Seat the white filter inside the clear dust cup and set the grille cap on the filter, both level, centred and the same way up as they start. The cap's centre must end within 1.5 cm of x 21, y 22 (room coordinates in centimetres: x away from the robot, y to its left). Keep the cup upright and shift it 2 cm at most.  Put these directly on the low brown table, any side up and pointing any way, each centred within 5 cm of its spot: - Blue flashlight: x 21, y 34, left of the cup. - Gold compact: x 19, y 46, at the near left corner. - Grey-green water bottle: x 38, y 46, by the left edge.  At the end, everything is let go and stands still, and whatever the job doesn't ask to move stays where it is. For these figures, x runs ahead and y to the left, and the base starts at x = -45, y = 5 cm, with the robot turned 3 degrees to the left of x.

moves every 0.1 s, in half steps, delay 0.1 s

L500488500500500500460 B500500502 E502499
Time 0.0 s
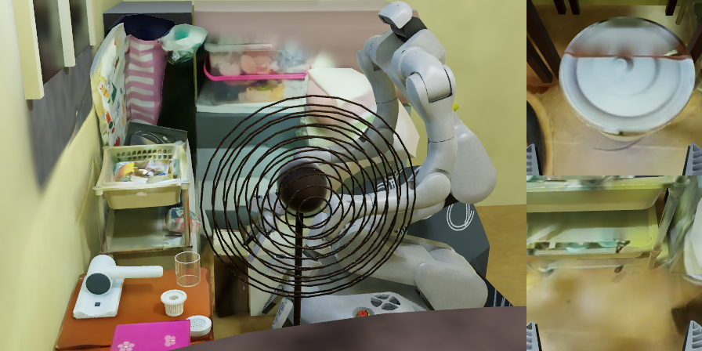C520 R486761762450586491486502599119e605656771 L503760648451586490486504599119e622656657 E500542

L500476500500500500460
L502478500500500500480
L504492501
L504500501
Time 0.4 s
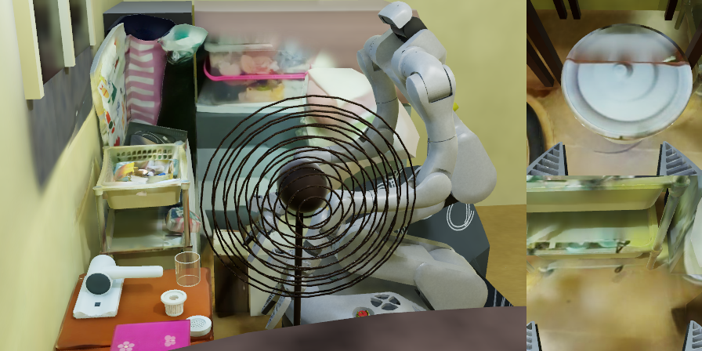C520 R486761762450586491486502599119e605656771 L503756648450586490486504599078e622656657 E500542

L504502501
L504502501
L504502501
hold
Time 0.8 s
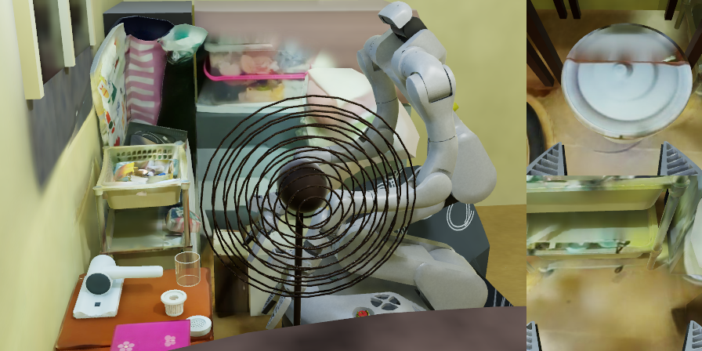C520 R486760762450586491486502599119e605656771 L503756648450586490486504599078e622656656 E500542

L484496514502506500500e485500490
L444484552504520501500e451498463
L404472587506536501500e405490430
L398468576501546496500e371470402
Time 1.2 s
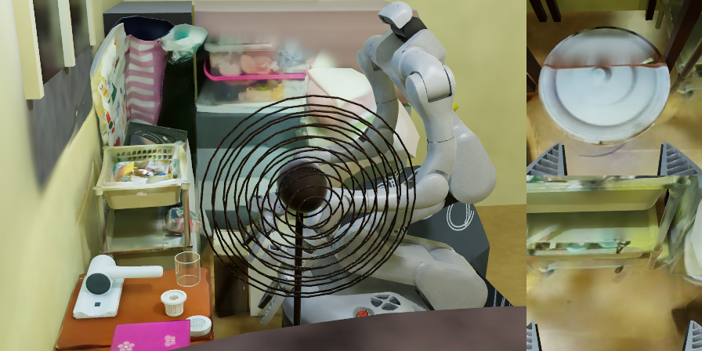C520 R486760762450586491486502599119e605656771 L495754661450587501500499600078e612653649 E500542

L423476529490548486500e353446387
L460486454481540477500e353420385
L492490376474528472500e373400390
L511486326470514473500e401396407
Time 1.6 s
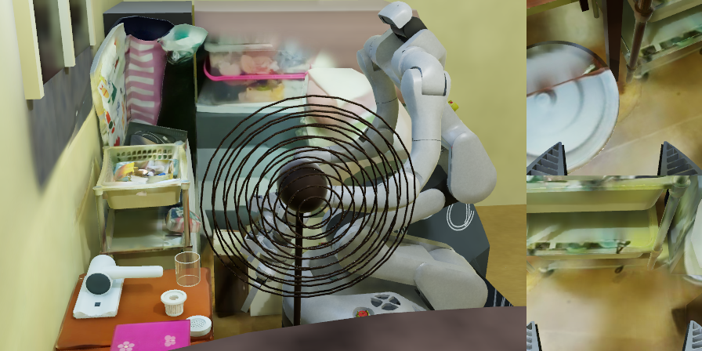C520 R486760762450586491486502599119e605656771 L491754663467594508531503595078e589642631 E500542

L516478320473504478500e432408427
L507476368482500487500e462438456
L495482437493498495500e483472481
L496492483
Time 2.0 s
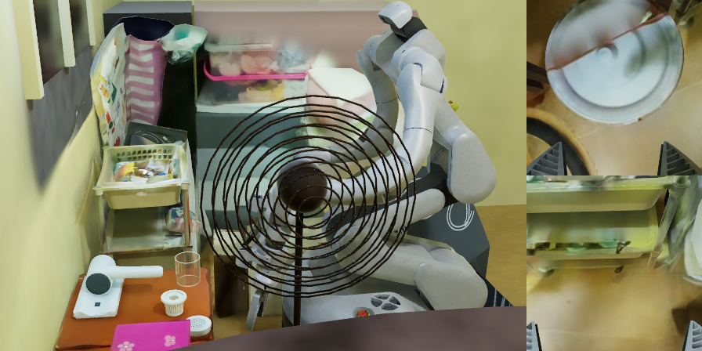C520 R486760762450586491486502599119e605656771 L494752638478598497534511593078e578629620 E500542

L497498495
L496498497
L496498497
L496498497
L496498497
hold
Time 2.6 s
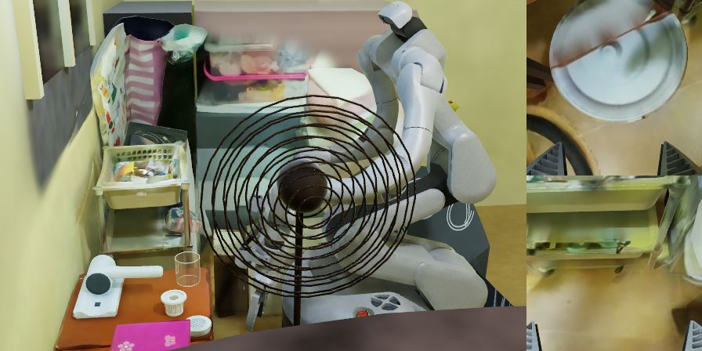C520 R486760762450586491486502599119e605656771 L494751638479598497534511594078e577629619 E500542

hold
L497500504e500500500
L492496513500504500500e492496501
L483490530504506501500e482488499
L475482545506510501500e472478498
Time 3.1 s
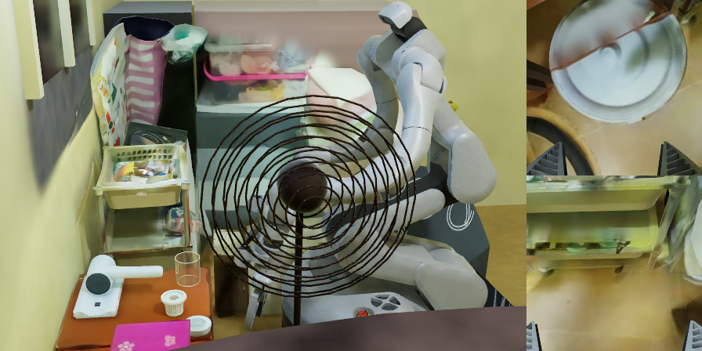C520 R486760762450586491486502599119e605656771 L493751641479598498536510593078e575627620 E500542

L467476546506512503500e464470497
L463470547506512501500e458462498
L463464543506512501500e452456499
L465460543506512501500e450446497
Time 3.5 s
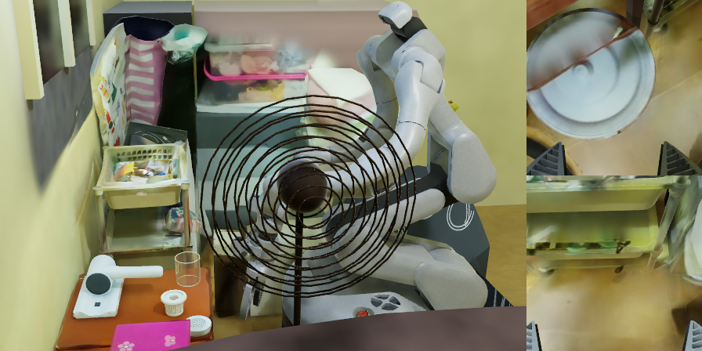C520 R486760762450586491486502599119e605656771 L490747652481598504545505589078e567621620 E500542

L469458530504512499500e448440496
L472454514502508498500e448434498
L478452501501504496500e452428497
L481450479499502496500e456424496
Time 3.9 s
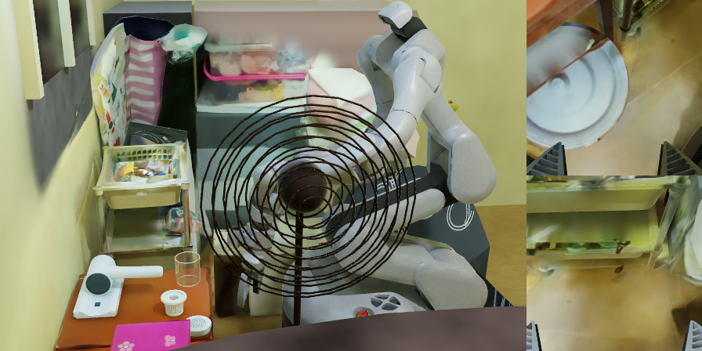C520 R486760762450586491486502599119e605656771 L490742657487599508552500586078e558609619 E500542

L483448465499498496500e462418494
L485446449499492496500e471416494
L483442435496488497500e477416493
L487438423496484497500e485416492
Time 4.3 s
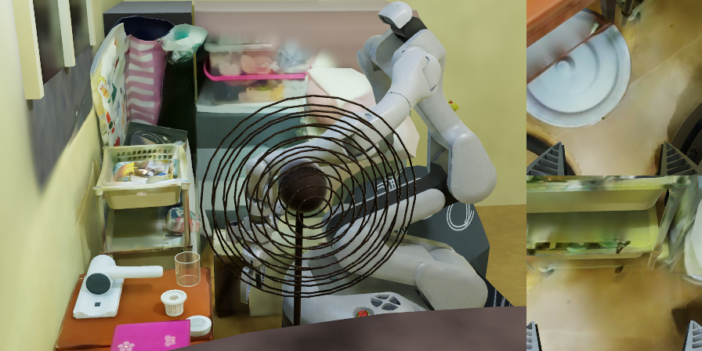C520 R486760762450586491486502599119e605656771 L493735649494600506548498587078e552594618 E500542

L488436417496478497500e491416491
L487432411496474499500e497420490
L489432409496474501500e504424488
L489432411498472502500e510428489
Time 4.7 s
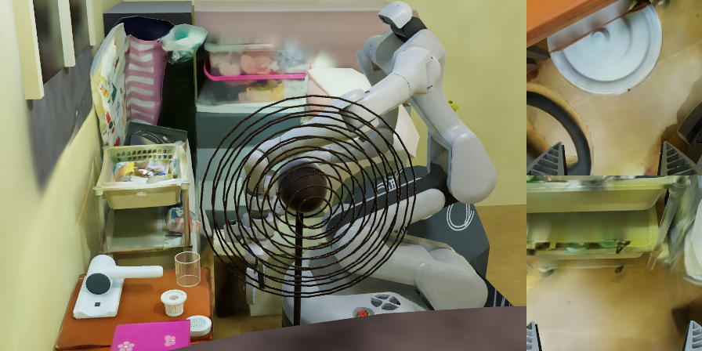C520 R486760762450586491486502599119e605656771 L497725631498600502533499594078e551579617 E500542

L488434417499470504500e512434490
L489438424499470506500e516440488
L490440430499472506500e518446488
L491446438499474506500e518454490
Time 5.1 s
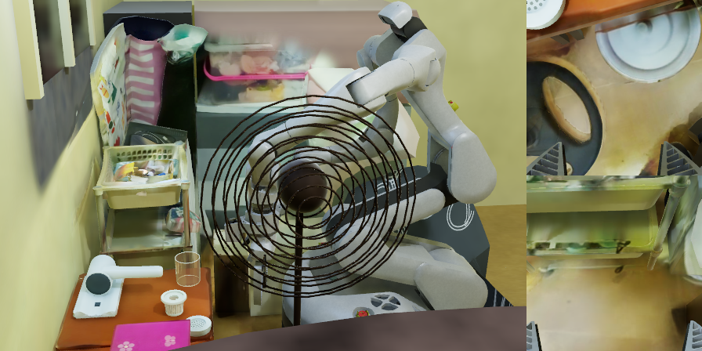C520 R486760762450586491486502599119e605656771 L499714615498600500513500599078e553567615 E500542

L491454448499476506500e518462490
L490462460501482506500e515470492
L492472471501486504500e511478494
L492482487501490504500e507486497
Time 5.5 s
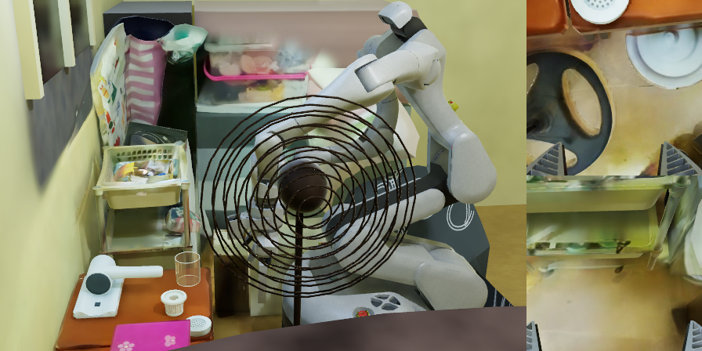C520 R486760762450586491486502599119e605656771 L499707606496600500500500600078e556561613 E500542

L495492495e504494499
L493496503
L497500506
L497500506
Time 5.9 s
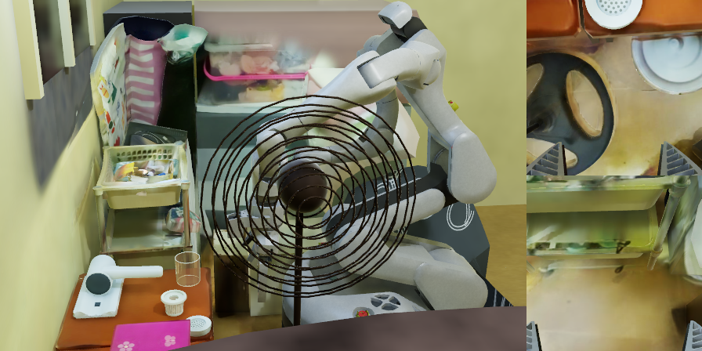C520 R486760762450586491486502599119e605656771 L499706605495600499498501600078e556560613 E500542

L497500506
hold
B505499499
B509497497
B514496496
B518495495
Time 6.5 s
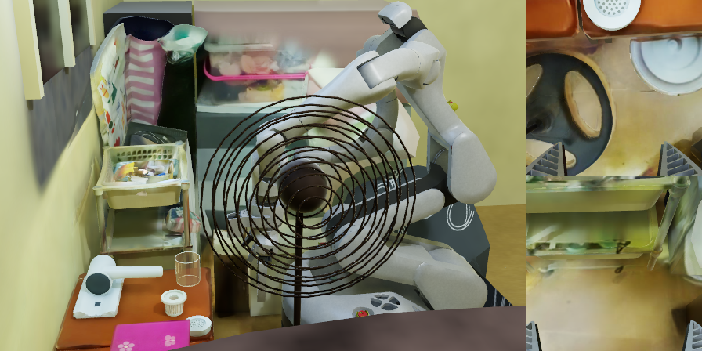C520 R485760762450586491486502599119e604656771 L498706605495600500498500600078e555560613 E500542

B520495494
B521494494
B521494494
B521494494
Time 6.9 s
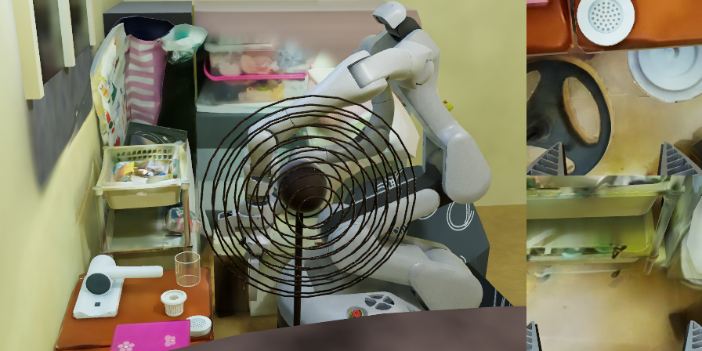C520 R481760764450586492487502599119e601656771 L492706607495600500499500600078e550560614 E500542

B521494494
B522494494
B522494495
B522494495
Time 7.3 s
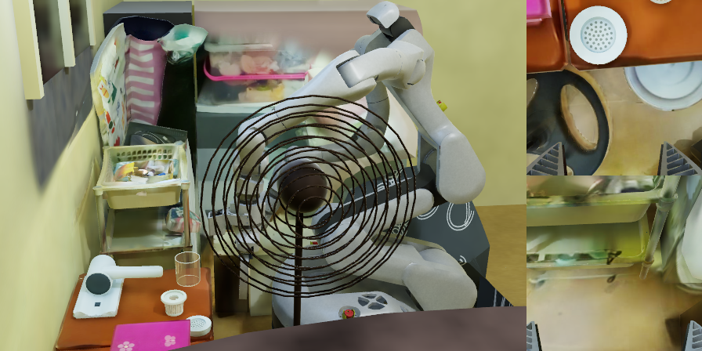C520 R477760766450586492488502599119e596656772 L486706609495600500500500600078e544560615 E500542

B522494494
B521494494
B521495494
B521495494
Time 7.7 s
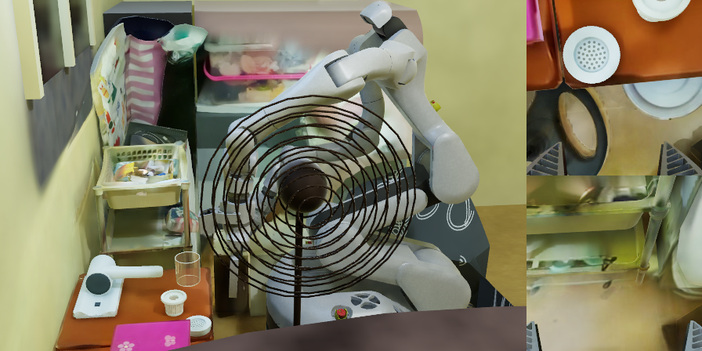C520 R473760768449586493489502599119e592656772 L479706611495600500501500600078e538560616 E500542

B521495494
B521494494
B521494495
B522494495
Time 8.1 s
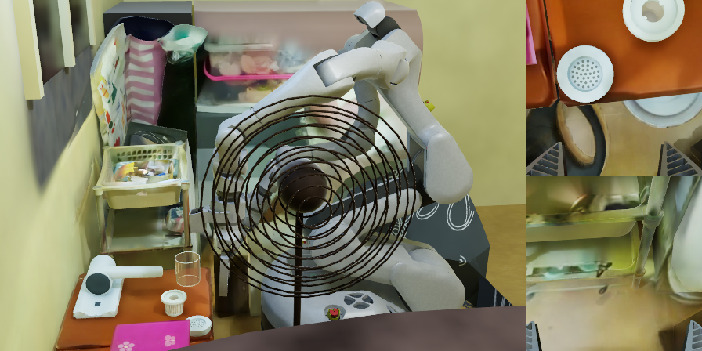C520 R469760770449586493490502600119e588656773 L473706613495600500502500600078e532560618 E500542

B522494494
B522494494
B522494494
B521494494
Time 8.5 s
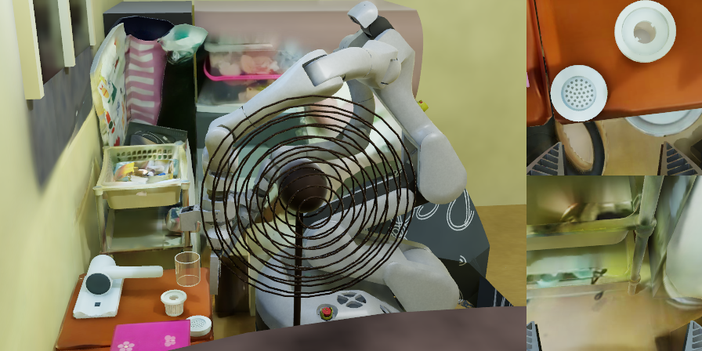C520 R464760772449586494492502600119e584656774 L467706615495600500504500600078e526560619 E500542

B521494494
B521494494
B521494494
B522494494
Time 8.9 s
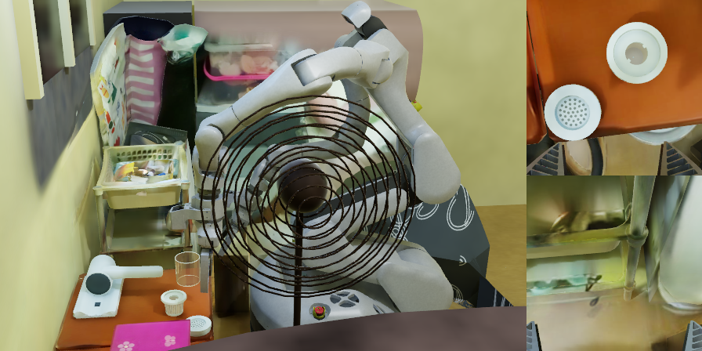C520 R460760775449586495493502600119e579656775 L461706617495600500505500600078e520560621 E500542

B522495494
B522495495
B522495494
B521494494
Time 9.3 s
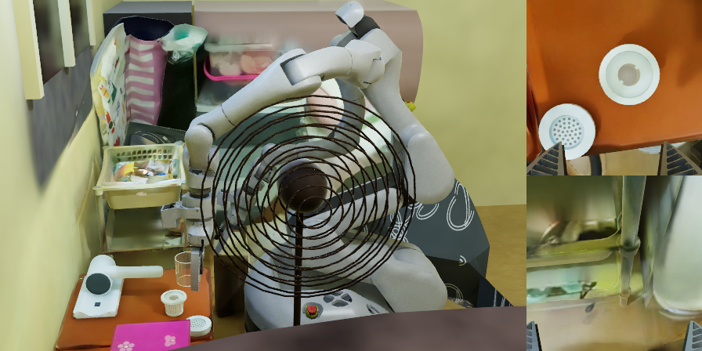C520 R456760777449586495494502600119e575656775 L455706619495600500506500600078e514560622 E500542

B521494494
B521494494
B521494495
B521494495
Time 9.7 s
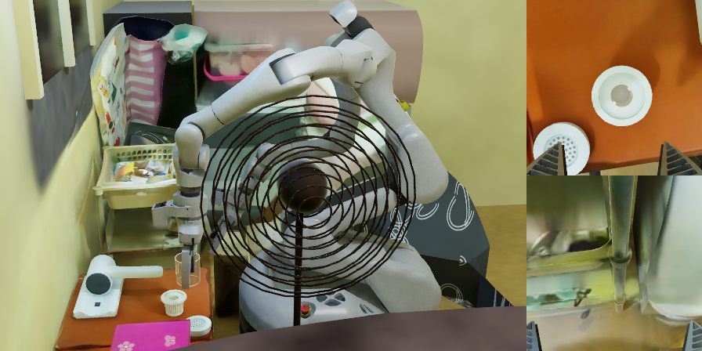C520 R452760779449586496495502600119e571656776 L449706622495600500507500600078e508560624 E500542

B522494494
B522494494
B522494494
B517496496
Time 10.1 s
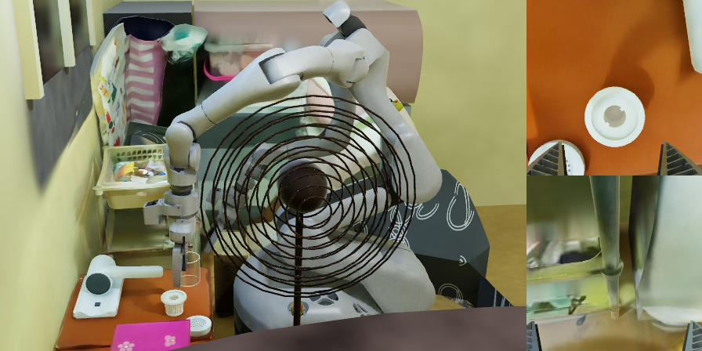C520 R448760782449586496496502600119e567656777 L443706624495600500508500600078e502560625 E500542

B512497498
B507498499
hold
hold
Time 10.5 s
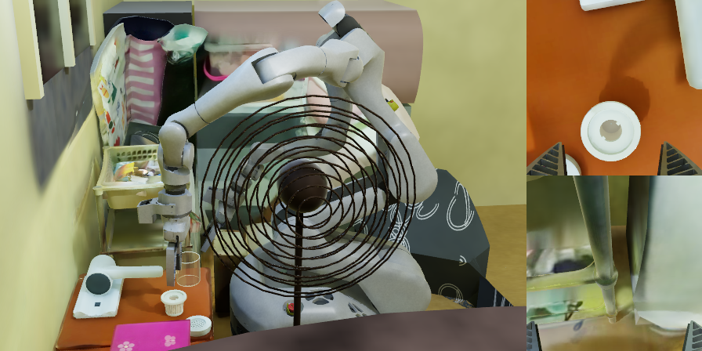C520 R445760782449586497497502600119e565656778 L440706625495600500509500600078e499561626 E500542

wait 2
L498526498e490516508
L496570494e475548517
L502586492e471558519
L512556492e484538511
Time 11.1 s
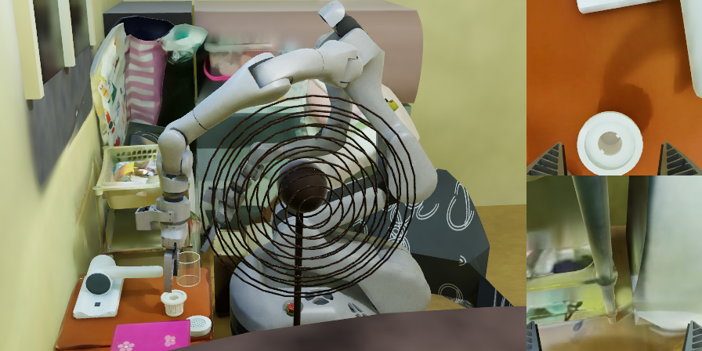C520 R445760782449586497497502600119e565656778 L439716625494600501508499600078e497564628 E500542

L510522496
L502506498
L502504496
L502504496
L502504496
hold
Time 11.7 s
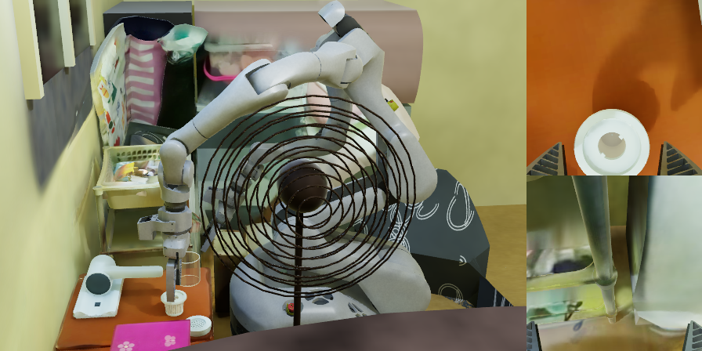C520 R445760782449586497497502600119e565656778 L440718624495600501508500600078e495568629 E500542

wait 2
L498508500e496508504
L496522500e490520510
L496528500e490524510
L500518500e494514506
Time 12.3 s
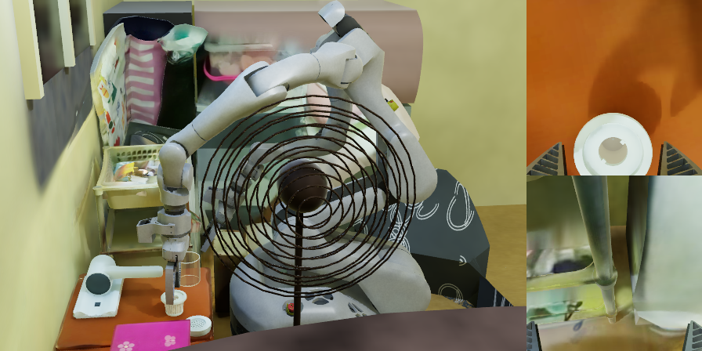C520 R445760782449586497497502600119e565656778 L439721624494600501509500600078e494570630 E500542

L504508500
hold
L504502498
L504502498
L504502498
hold
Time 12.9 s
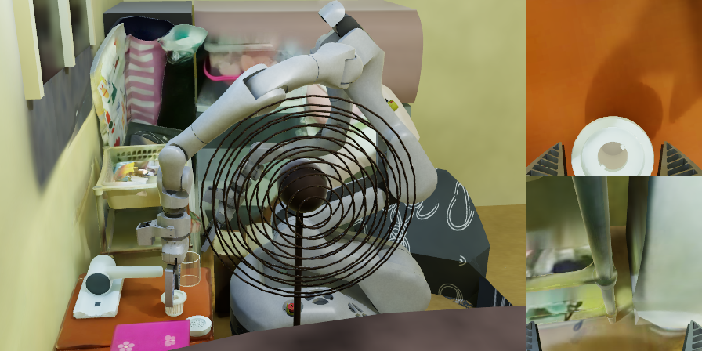C520 R445760782449586497497502600119e565656778 L439722624494600501509500600078e494571630 E500542

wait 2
L500500500500500500494
L500500500500500500494
L500500500500500500488
L500500500500500500488
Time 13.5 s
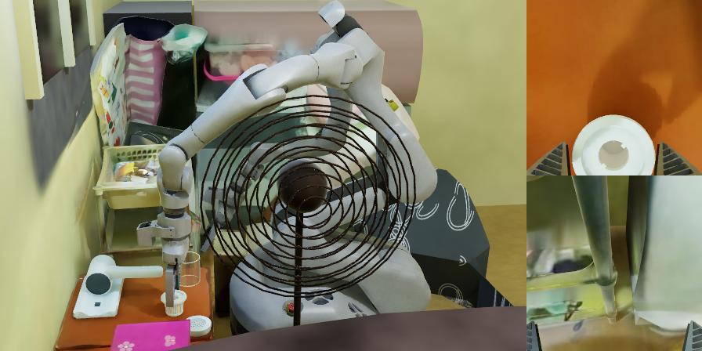C520 R445760782449586497497502600119e565656778 L439722624495600500509500600067e494571630 E500542

L500500500500500500488
L500500500500500500488
L500500500500500500494
L500500500500500500494
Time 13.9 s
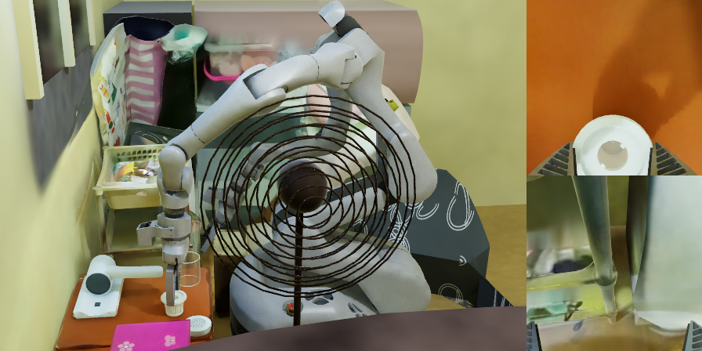C520 R445760782449586497497502600119e565656778 L439722624495600500509500600061e494570630 E500542

L498480500500500500494e502488498
L494432498500500500504e514456489
L490378498e529422479
L490352500e541408475
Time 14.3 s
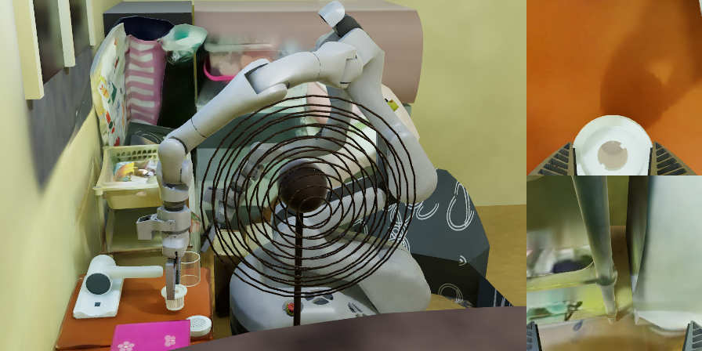C520 R445761783449586497497502600119e565656778 L440711624496600500509500600061e497564628 E500542

L494358504e545416478
L498400504e535444485
L498452502e516474493
L500486500
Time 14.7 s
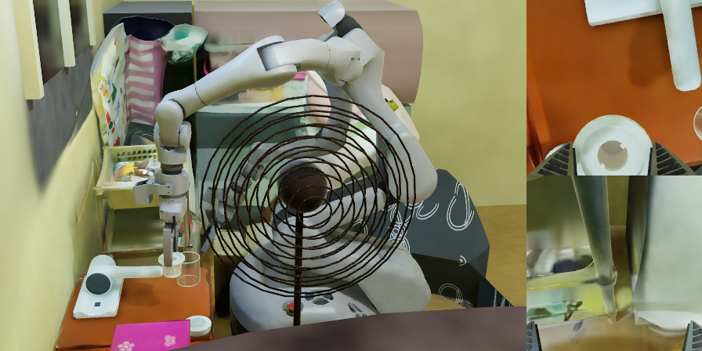C520 R445761783449586497497502600119e565656778 L439691624494600500509500600061e502552625 E500542

L504498500
hold
hold
hold
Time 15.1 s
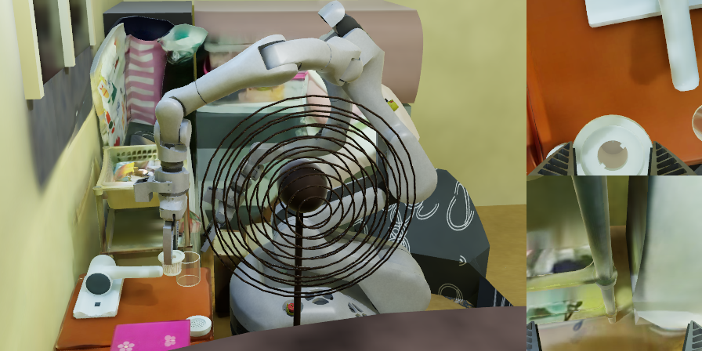C520 R445761783449586497497502600119e565656778 L439691624494600500509500600061e502551626 E500542

hold
L493502522500502500500e494500506
L481512577502506504500e485498515
L479522641504508506500e475498527
L498528672504504504500e469498535
L526530665500500500500e467500537
